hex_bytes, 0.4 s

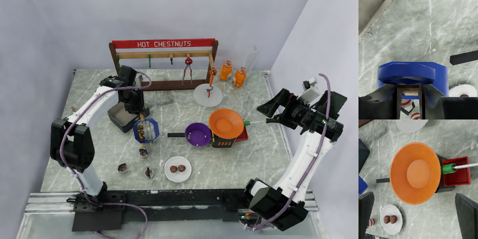R 347 645 430, -29 54 79, 85 52 -4, 88. L -140 806 526, 29 89 35, 96 -29 -4, 16. Camera 953, 3 85 52, 100 -3 0

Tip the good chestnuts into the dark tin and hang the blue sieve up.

80080080080080080001280A8F07878147ADBBAFFF
